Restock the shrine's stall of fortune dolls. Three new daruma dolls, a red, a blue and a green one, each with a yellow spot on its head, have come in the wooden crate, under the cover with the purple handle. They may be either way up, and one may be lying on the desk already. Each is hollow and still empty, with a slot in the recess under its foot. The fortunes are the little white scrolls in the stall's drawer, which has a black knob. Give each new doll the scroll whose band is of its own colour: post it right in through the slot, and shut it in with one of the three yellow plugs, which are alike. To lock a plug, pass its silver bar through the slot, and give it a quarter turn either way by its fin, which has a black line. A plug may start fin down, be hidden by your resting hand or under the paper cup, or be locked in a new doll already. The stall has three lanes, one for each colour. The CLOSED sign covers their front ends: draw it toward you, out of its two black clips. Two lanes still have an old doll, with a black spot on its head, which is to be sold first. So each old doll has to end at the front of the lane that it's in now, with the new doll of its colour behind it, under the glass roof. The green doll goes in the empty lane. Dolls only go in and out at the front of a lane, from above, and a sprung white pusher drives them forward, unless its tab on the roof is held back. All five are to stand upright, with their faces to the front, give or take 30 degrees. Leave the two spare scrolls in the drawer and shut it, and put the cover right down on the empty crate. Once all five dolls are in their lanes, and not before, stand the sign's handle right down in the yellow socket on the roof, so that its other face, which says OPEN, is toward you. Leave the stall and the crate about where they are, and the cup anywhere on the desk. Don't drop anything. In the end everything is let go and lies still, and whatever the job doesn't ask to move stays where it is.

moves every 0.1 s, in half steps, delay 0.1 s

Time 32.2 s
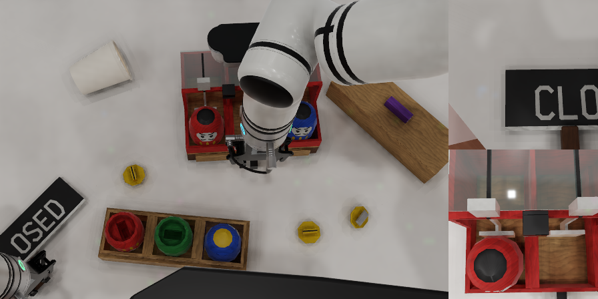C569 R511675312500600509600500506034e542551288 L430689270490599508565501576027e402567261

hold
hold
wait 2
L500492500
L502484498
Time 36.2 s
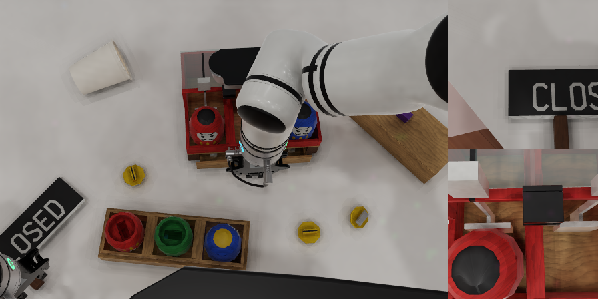C569 R511687310500600510600500506012e539561287 L431678269490599508565501576029e401559261

R502500458
R501500462
R501500466
R500500474
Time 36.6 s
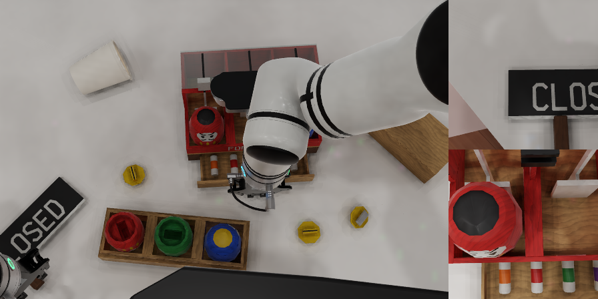C569 R511687302500600509600500505012e537557286 L431678269490599508565501576029e401559261

R501500484
R499500492
hold
hold
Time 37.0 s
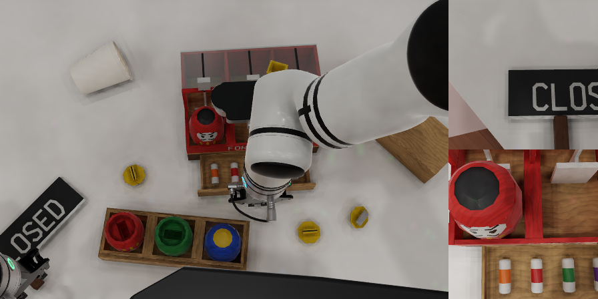C569 R511687300500600509600500506012e535556286 L431678269490599508565501576029e401559261

hold
R500502498498500500519 L502498502504484496535
R500502498498500500519 L504496504505468489535
R500492500500502500515 L504496500506440479522
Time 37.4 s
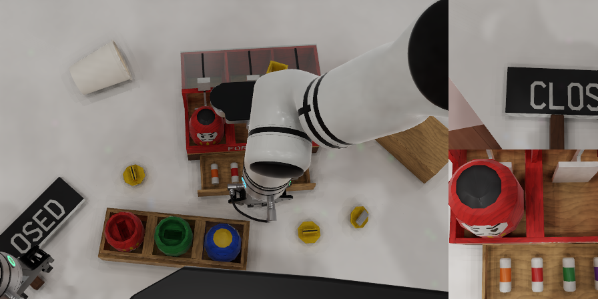C569 R511687300500600509600500506027e535555286 L433677270493599509556496583059e398559257

R498484500 L506494503509418471505
R498464500 L502494498505412467500
R498446500 L502496496501410466500
R498440504 L502496498497410464500
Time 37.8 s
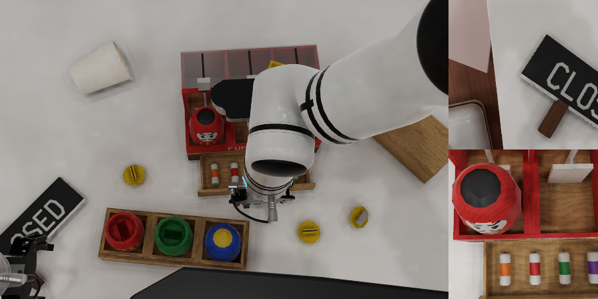C569 R511680299500600509600500506030e536550286 L436675273511598516492485599063e391559244

R501446506 L504496496493412463500
R498462504 L504496498488412461500
R498476504 L504496498484414459500
R500490500 L506494501480414458500
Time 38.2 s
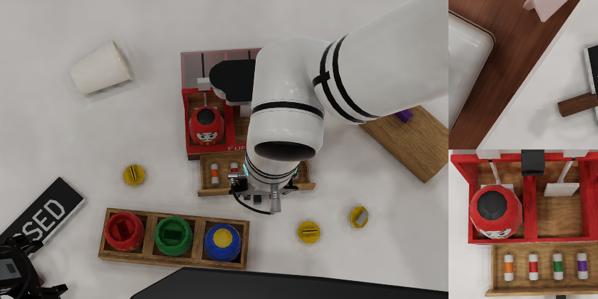C569 R511672299500600509600500505030e537543285 L439674273528594521432504573063e386559232

L506492503478414456500
L507492505476422458500
L501496506484452475500
L505496508481444470500
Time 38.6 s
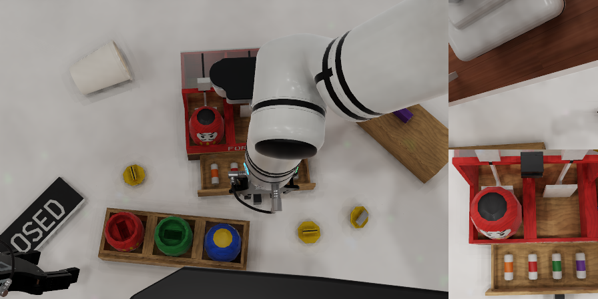C569 R511672299500600509600500505030e537542285 L441672274541588525410533530063e386559226

L511492507470430457500
L511500489457420448500
L515500491455426448500
L516498497455428448500
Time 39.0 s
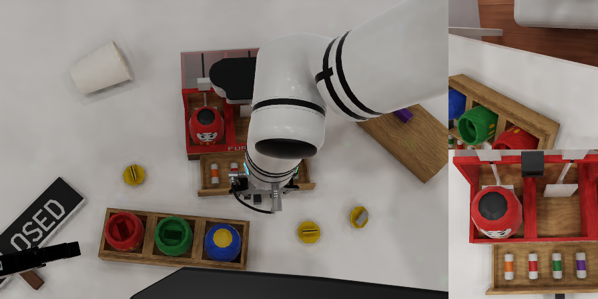C569 R511672299500600509600500506030e538542285 L443670277555578530427562472063e386566218

L518494502453432446500
L516494503449436444500
L517490507447440447500
L517490509447442445500
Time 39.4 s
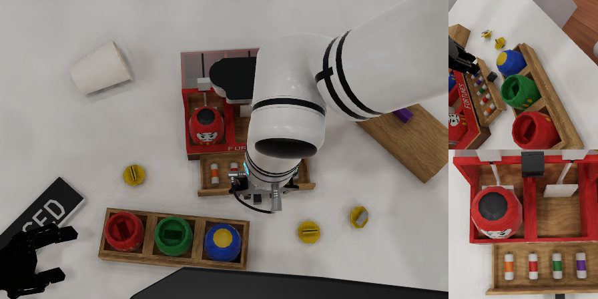C569 R511672299500600509600500506030e538542285 L446668278568565533480560423063e388574216

L517490509445448445500
L517492509441450443500
L519490514443456447500
L523494512445462449500
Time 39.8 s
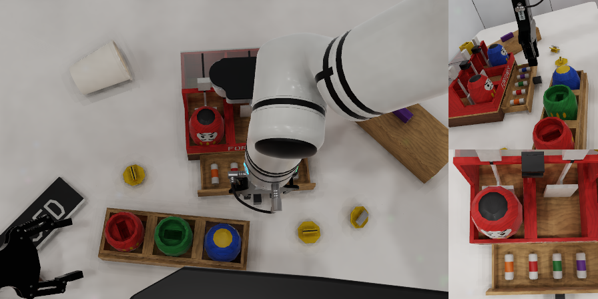C569 R511672299500600509600500506030e538542286 L449667279579550536531518407063e391582220

L530508515469480469500
L538522517491494489500
L525514510
L508506501
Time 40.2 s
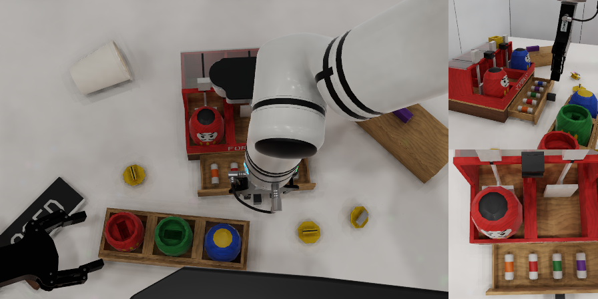C569 R511672299500600509600500506030e538542286 L455668282582544537541500409063e395588224

hold
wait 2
L506508501
L512514505
L521520510
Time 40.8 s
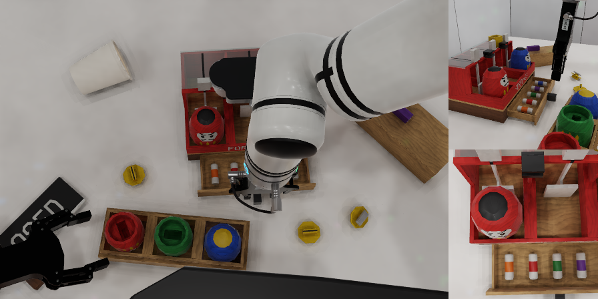C569 R511672299500600509600500506030e538542286 L456670283582544537542499409063e396589225

L527522514
L529518513
L529516511
L525516510
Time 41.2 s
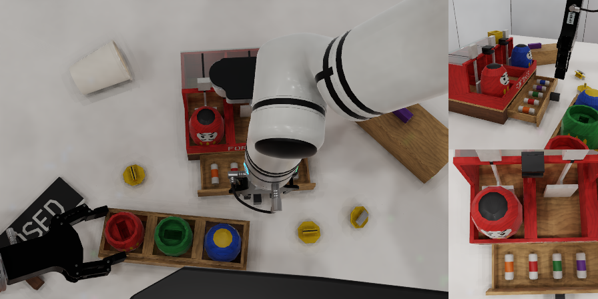C569 R511672299500600509600500506030e538542286 L462674285582544537542499409063e398593227

L523514508
L515508507
L510506503
L504504502500500502460
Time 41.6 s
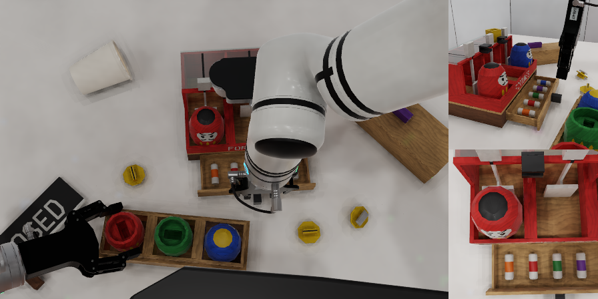C569 R511672299500600509600500506030e538542286 L465675287582544537542499409063e400594228

L500502500500500502460
L498502498500500500460
L498502496500500500460
L500500498500500500460
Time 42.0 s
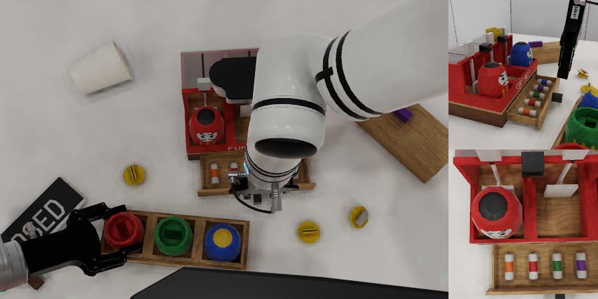C569 R511672299500600509600500506030e538542286 L465676287582544537542500409052e400594228

hold
hold
hold
hold
R496498500495500488488 L498490500
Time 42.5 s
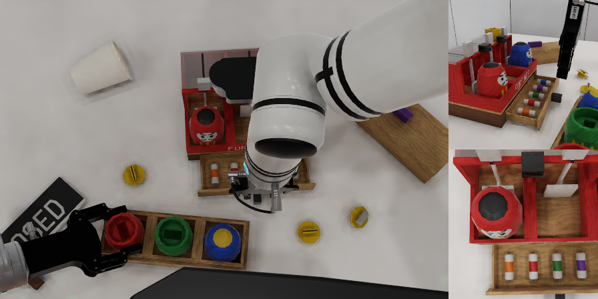C569 R511672299500600509600500506030e536544285 L465676287582544537542500409052e399594228

R492494501488500477488 L498480500
R488494495485500465492 L500458500
R487496491482498457500 L498442500
R474496484502496478500 L494436503
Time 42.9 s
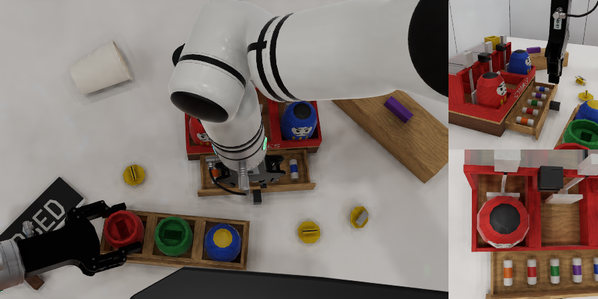C569 R508669303521598501597479508018e530550282 L466668286582544537541499409052e396588226

R474498480520494498500e468466475 L492438503
R472498505538490519500 L508424521504494496490
R472498525549494534500 L522410538507488487490
R478518518528490524500 L521426536507488487490
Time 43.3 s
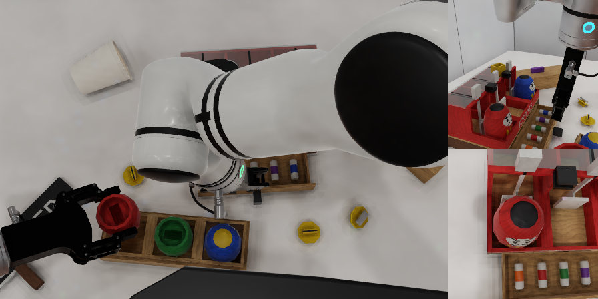C569 R505670302512596526599487501018e521548276 L468651291582539542545500411052e391580223

R481538516509488509500 L516452525503490490490
R499540514 L509478513501494494490
R502532504 L502492504
R500516502
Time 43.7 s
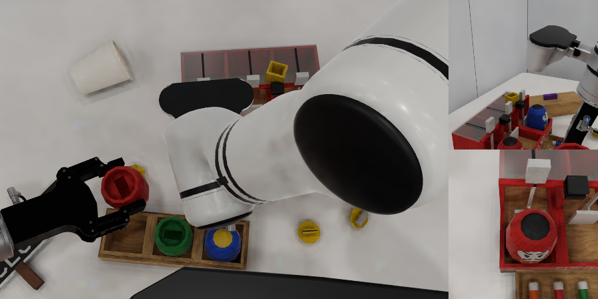C569 R502676305507595530599491505018e518547273 L470646294582535546549500413052e390579221

R504508498
R502502500
hold
hold
